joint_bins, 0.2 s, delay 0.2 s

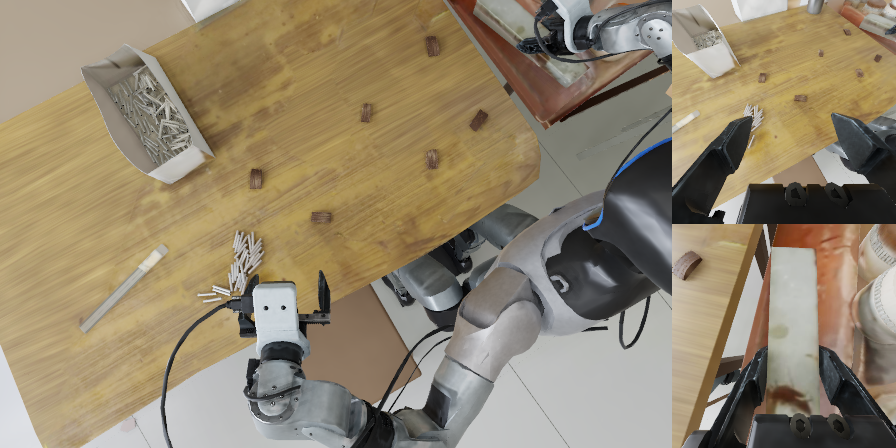R joints -39 -69 17 -1 86 64 -11, 342 -233 12, 59 16 -79, 23 -97 -3, 46. L joints 57 70 90 -4 -47 42 -81, 164 353 144, 70 -39 -60, -47 -88 2, 82. Camera 116 299 742, 14 -7 -99, -50 -87 -1

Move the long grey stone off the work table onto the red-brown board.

130 129 130 128 124 124 130 1 128 128 128 128 128 128 128 255
